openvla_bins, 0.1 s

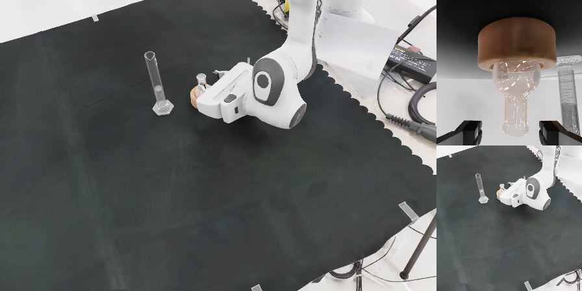R -24 -182 955, -76 -40 51, -63 63 -45, 50. Camera 748, -4 -59 -80

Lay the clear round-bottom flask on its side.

126 128 130 128 128 128 167
